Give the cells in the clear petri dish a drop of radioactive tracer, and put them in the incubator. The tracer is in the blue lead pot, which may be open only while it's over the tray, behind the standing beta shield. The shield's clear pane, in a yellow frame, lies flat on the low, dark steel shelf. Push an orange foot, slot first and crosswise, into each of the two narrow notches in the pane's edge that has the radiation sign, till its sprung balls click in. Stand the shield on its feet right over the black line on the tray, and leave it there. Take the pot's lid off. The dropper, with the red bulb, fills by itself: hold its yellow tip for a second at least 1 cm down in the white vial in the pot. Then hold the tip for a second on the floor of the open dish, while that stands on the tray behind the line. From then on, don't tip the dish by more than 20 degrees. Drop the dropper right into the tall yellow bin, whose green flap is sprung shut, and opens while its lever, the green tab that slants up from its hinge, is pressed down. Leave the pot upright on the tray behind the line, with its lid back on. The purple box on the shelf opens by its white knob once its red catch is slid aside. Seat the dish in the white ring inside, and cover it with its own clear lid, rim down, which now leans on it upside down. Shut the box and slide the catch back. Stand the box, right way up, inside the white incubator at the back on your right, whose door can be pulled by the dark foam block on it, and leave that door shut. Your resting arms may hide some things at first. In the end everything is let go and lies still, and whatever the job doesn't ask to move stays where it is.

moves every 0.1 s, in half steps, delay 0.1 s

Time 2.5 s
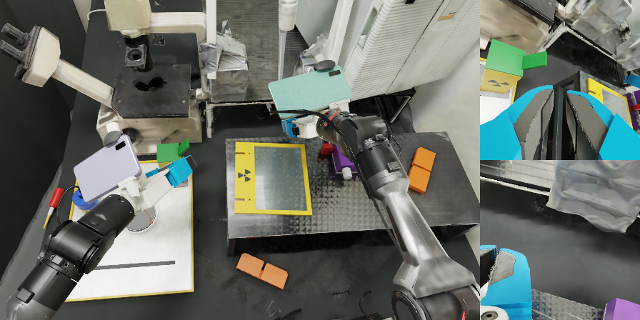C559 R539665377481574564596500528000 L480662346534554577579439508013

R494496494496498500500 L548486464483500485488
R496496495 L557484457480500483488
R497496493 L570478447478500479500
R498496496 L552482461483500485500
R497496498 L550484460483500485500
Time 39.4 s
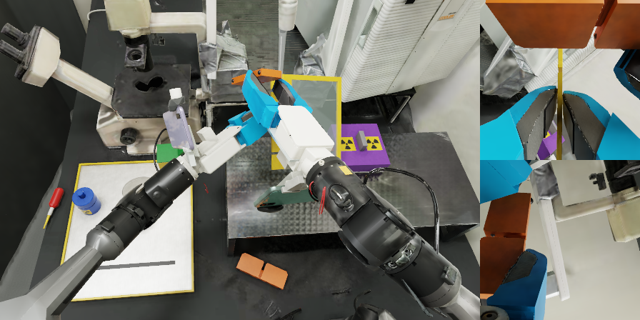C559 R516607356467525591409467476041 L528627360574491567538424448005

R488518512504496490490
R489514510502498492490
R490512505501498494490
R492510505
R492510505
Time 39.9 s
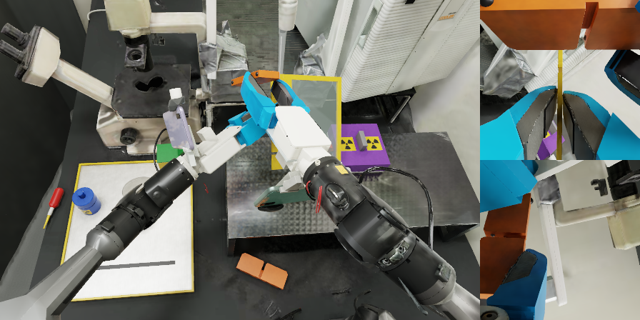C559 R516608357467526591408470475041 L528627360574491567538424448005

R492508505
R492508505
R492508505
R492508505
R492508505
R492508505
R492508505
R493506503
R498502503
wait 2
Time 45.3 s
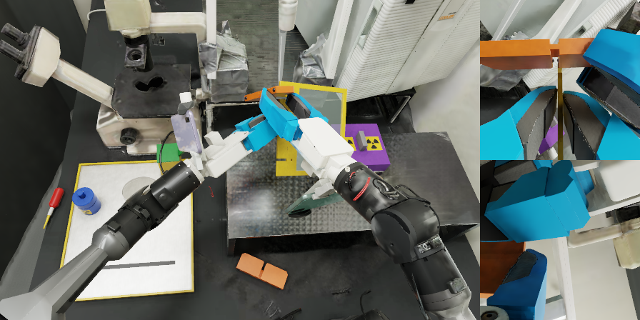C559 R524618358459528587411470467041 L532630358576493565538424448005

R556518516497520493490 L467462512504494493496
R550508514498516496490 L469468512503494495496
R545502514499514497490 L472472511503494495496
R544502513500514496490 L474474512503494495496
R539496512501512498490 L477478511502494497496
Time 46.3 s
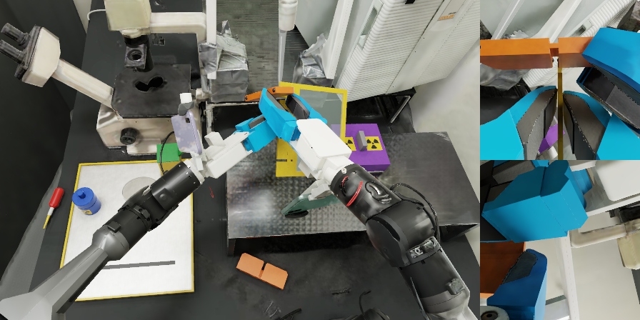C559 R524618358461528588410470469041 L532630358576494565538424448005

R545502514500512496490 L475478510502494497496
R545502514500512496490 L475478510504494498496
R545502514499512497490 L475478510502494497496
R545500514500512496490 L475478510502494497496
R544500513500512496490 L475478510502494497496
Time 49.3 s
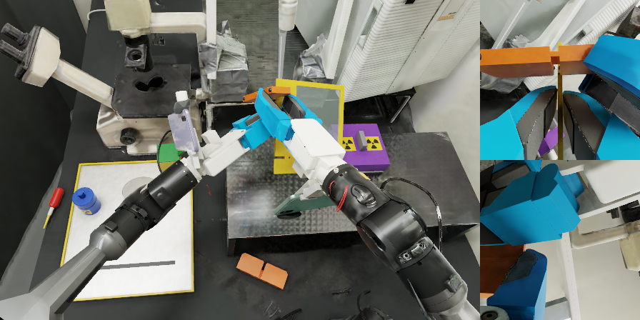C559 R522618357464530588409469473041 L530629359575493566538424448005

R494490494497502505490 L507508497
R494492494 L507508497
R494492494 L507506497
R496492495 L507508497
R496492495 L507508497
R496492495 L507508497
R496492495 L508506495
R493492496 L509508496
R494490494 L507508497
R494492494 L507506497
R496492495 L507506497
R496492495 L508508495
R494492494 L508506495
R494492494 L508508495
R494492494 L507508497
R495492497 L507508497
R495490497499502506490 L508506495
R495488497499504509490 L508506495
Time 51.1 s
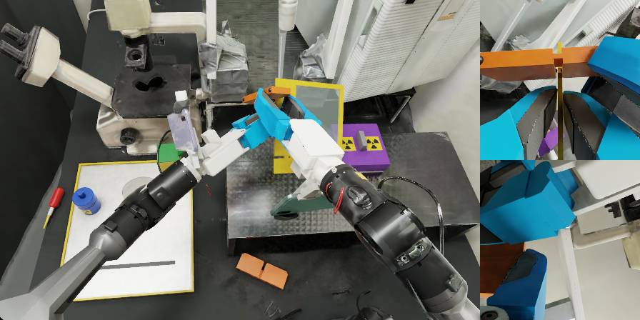C559 R522618357466531589409467476041 L530629359575493566538423448005

R499490497499504509490 L507508497
R504490500499502506490 L507506497
R507496500 L508506495
R509496501 L508506495
R508496498 L508506495
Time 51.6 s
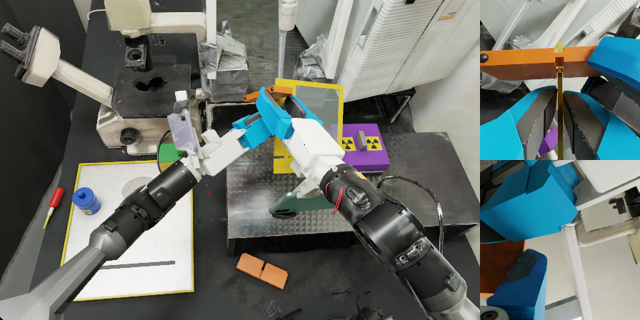C559 R523618357467531589409465479041 L530629359575493566538423448005

R509496496 L508506495
R507498493 L508504495
R507498493 L508504495
R507498493 L508504495
R511500493 L508504495
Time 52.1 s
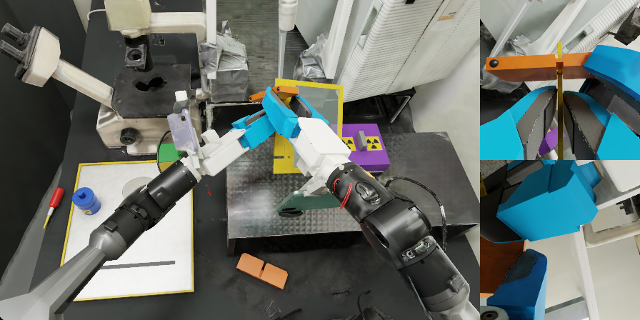C559 R526619358467532589409465479041 L530629360575493566538423448005

R513500494 L508504495
R514500497 L508504495
R514498497502498504490 L507504497
R512498496 L507504497
R515500498 L507502497
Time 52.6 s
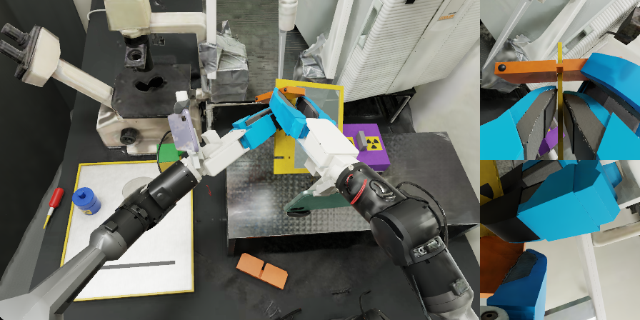C559 R530620359466531589409464478041 L530629359575493566538423448005

R520504498 L504504498
R521506501499506497490 L500498500
R522508502499510494490 L497492501
R530512504497504501490 L493488503502498497496
R538516507500496504490 L490480505
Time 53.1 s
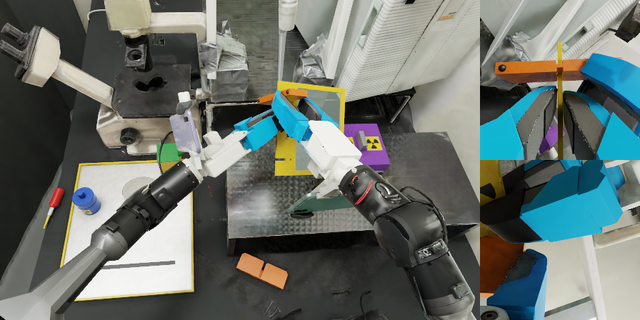C559 R531621359466531589409464478041 L531630359575494565538423449005

R530514504498502499490 L488476504505498496496
R518512502498510492490 L485472502507498497496
R520516503495508497490 L485468502508498495496
R524522503495498504490 L482464503508498495496
R524520503497504498490 L482462503508496495496
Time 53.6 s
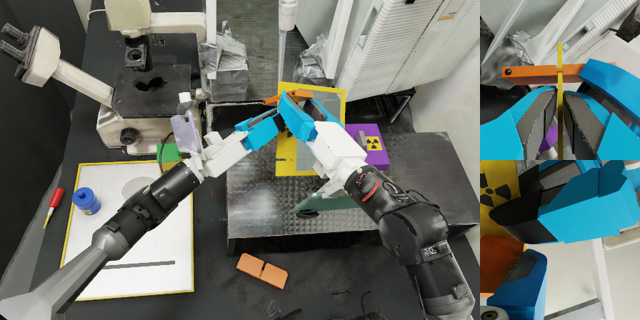C559 R534622359466531589409464478041 L531630359576494565538423449005

R521516504495514490490 L479460504508496495496
R520518503495508497490 L479460504507496493496
R524522503495498504490 L479458504507498493496
R523522505496498500490 L478460505508496495496
R518520504495506497490 L478460505508496495496
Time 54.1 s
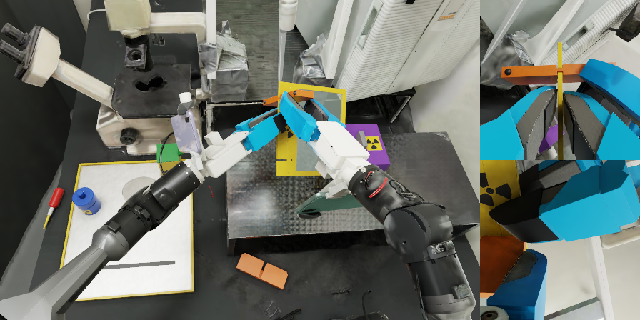C559 R534622359464531588410463476041 L532630359576494565538423449005

R514512504497508498490 L483468504506498494496
R511504502498508499490 L489476503505498496496
R506496501499504502490 L493482500504500498496
R503490499501502503490 L496488500
R503490499 L496490500
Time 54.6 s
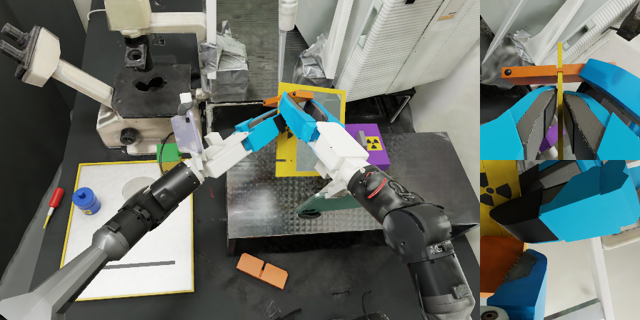C559 R534622359465531588410464477041 L532631359576495565538423449005

R498486499502502504490 L498494499503500499496
R495480497 L502498497
R495478497504500505490 L501500498502502501496
R497480498
R497482498
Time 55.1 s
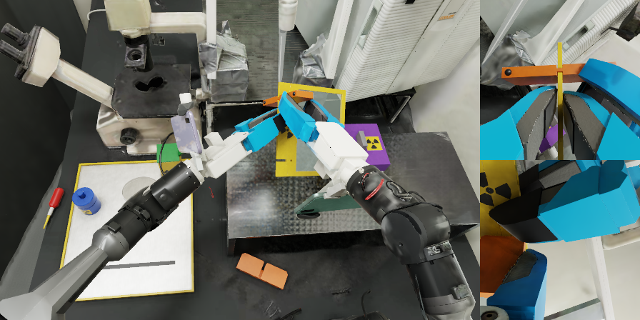C559 R534622359466531589409464478041 L532630359576494565538423449005

R503488499 L497496501
R506492501501502503490 L496492502503500499496
R504490500 L496494502
R504490500 L496494502
R504490500 L496494502
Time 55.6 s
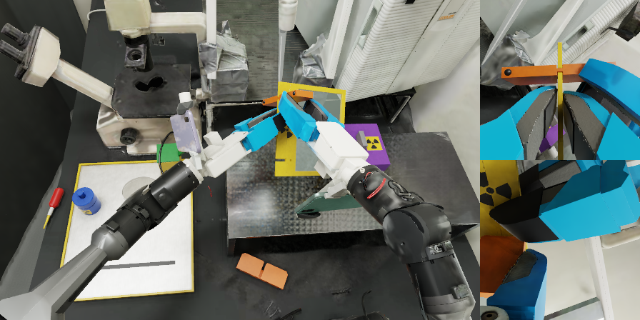C559 R534622359465531589410464477041 L531630359576494565538423448005

R504490500 L497494501
R503490499 L497494501
R503490499 L497494501
R504490500 L496494502
R504490500 L496494502
R504490500 L497494501
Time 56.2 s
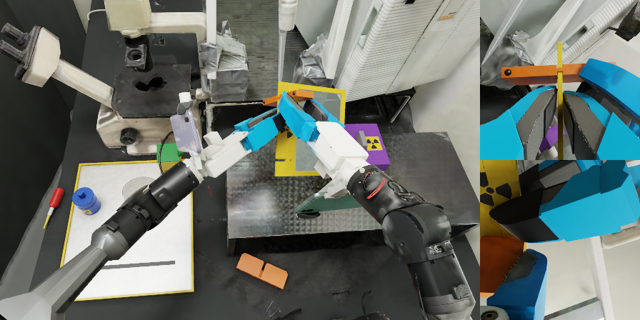C559 R534622359465531589410464478041 L531630359576494565538423448005

R504490500 L497494501
R504490500 L496494502
R504492500 L496494502
R503492499 L496494502
R503492499 L496496502
R503494499 L496494502
R503494499 L497494501
R503494499 L497496501
R503494499 L496496502
R503492499 L496496502
R503492499 L496494502
R503494499 L496496502
R503494499 L496496502
R503494499502500501524 L496496502
R503494499502500501524 L496496502
R502494501502500501520 L496496502
R490494496 L497496501
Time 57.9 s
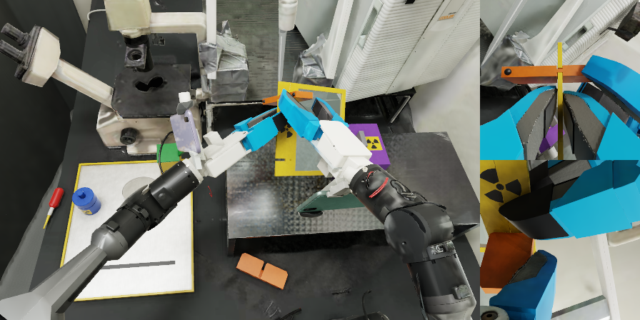C559 R536622360467531589409464479060 L531630359576494565538423448005

R487494494 L500496500
R487494494
R487496494
R494490475
R501484456
R500478434493496507500
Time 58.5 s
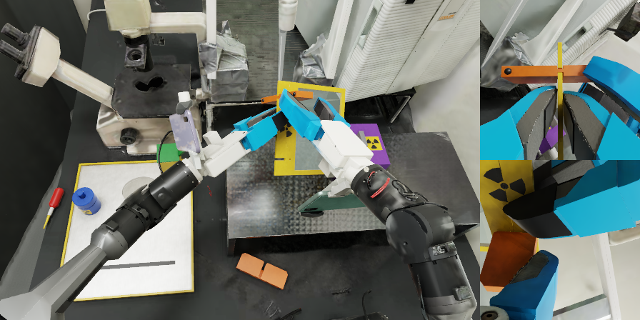C559 R537621359468531589409464479063 L531629359576493565538424447005

R494476421488496512500 L498502503
R484482427476500520500 L498504503
R478494437465502526500 L499504502
R482506456460510527500 L499504502
R484518469460512527500 L499504502
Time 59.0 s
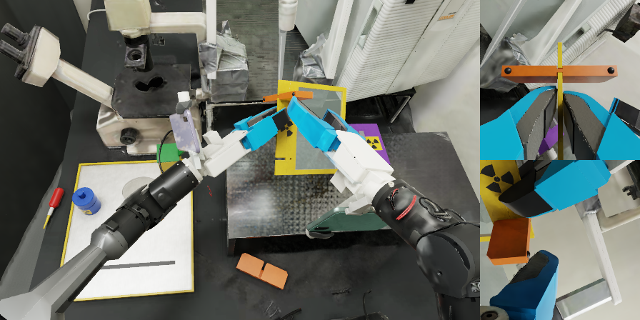C559 R538614346466536587413452486063 L531629359576492565538424447005

R480526483461516530500 L499504502
R477528488462518531500 L499504502
R460522480465514535500 L499504502
R451516472469512539500 L499504502
R441518459470506540500 L499504502
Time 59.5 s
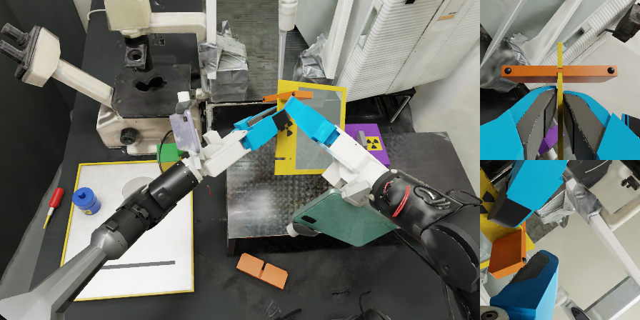C559 R535614344467547582425435507063 L531629359576492565538424447005

R438518448470502540500
R437520438469498539500
R438524429469496539500
R438532422465494537505
R439540413464492536505
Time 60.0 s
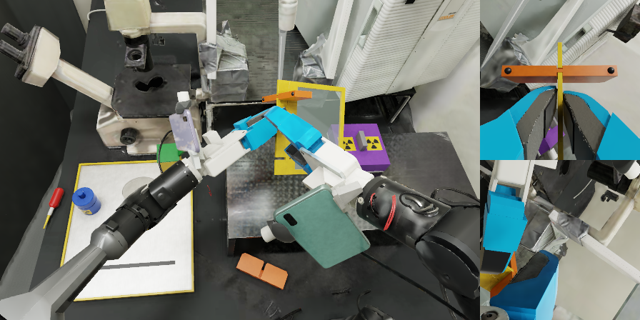C559 R523616335456551574449418525064 L531629359576493565538424448005

R454538434472492523500
R458548432470492519500
R455554428467490520500
R463552435469492516500
R461556429467492515500 L493482500497498493496
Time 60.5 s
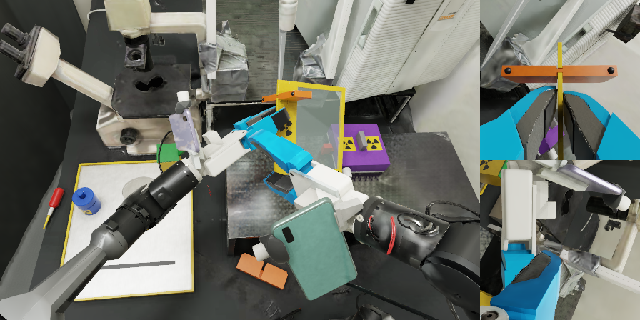C559 R516621325446554565463416539068 L531629359576493565538424448005

R462560428466492514500 L485464502497496486496
R466556432468494511500 L482460503498496485496
R467562431466494510500 L472434504496496476496
R470568427463494510500 L464416501497494470496
R475566433465494507500 L462410500497494470496
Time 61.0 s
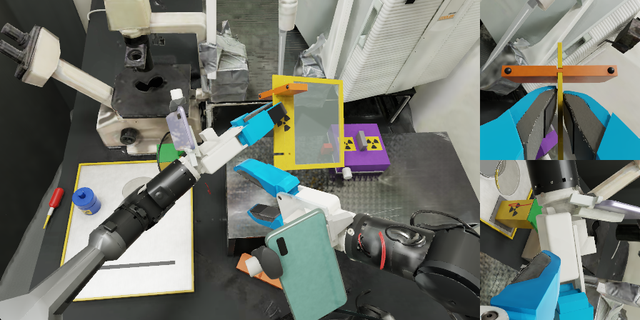C559 R510631313439560551472423557068 L528626360573490567534419452005

R476566431466496505500 L457400502498494466496
R479568431465498504500 L455396501499496464496
R483570433463500503500 L454396502497496463496
R488572439465500500500 L452396501497496463496
R489574434463500499500 L451392500498496461496
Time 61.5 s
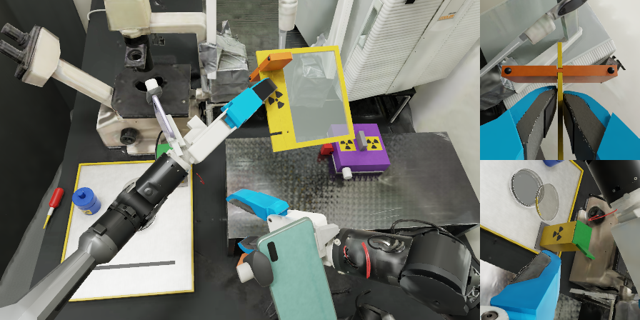C559 R506643304438568538476436573068 L521611363567479572519412457005

R492574436463502499500 L449396499497496463496
R497576440464506497500 L446398500497496463496
R501578442464506497500 L444400499497498463496
R503574445464508497500 L446404500497498463496
R506574448465508495500 L444404499497498463496
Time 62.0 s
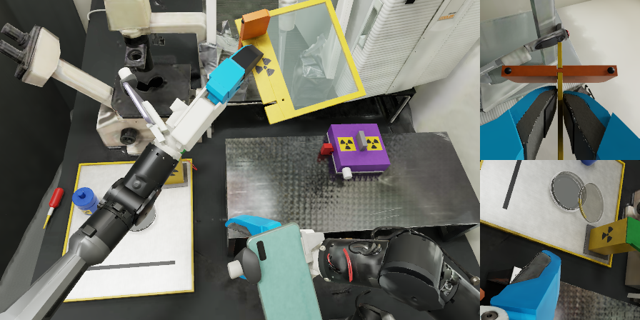C559 R506656296441576527480454587068 L512594364557467575499408460005

R509574451466512493500 L444404496497500463496
R511572455466512493500 L447410495499500464496
R518578459466518491500 L448414494499500467496
R523586463464520490500 L448416494500500469496
R520570468470516491500 L462438493500500477496
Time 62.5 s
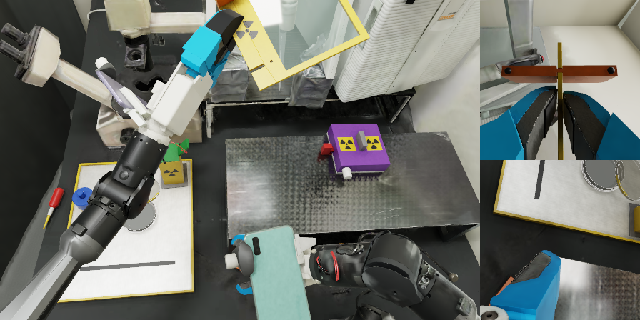C559 R509668291445581519488470595068 L503580366548458577481409463005

R525572475471520489500 L472452492502500482496
R530578478470524488500 L479462492501500487496
R525566478475520491500 L486472492502500492496
R532566482476522490500 L491476492
R538570488474526489500 L492476490503500495496
